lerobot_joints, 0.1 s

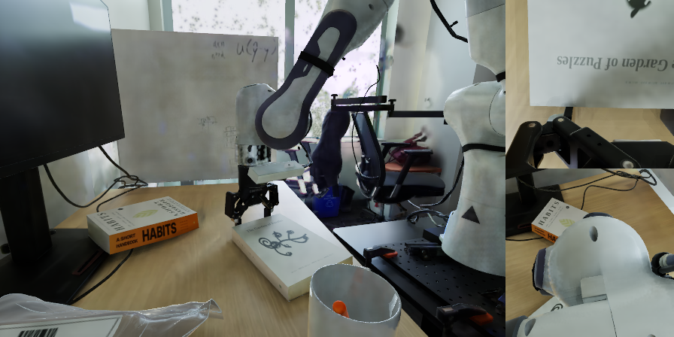R joints -4 20 -18 -132 13 151 35, 482 -204 11, -1 2 -100, 93 36 0, 88. Camera 631 366 309, -24 -94 -24, -97 25 0
{"j1.pos": -4.4, "j2.pos": 19.9, "j3.pos": -17.9, "j4.pos": -131.9, "j5.pos": 13.2, "j6.pos": 150.8, "j7.pos": 35.5, "grip.pos": 100}

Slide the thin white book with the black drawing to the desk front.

{"j1.pos": -3.5, "j2.pos": 19.8, "j3.pos": -18.2, "j4.pos": -131.7, "j5.pos": 12.1, "j6.pos": 151.0, "j7.pos": 37.0, "grip.pos": 100}
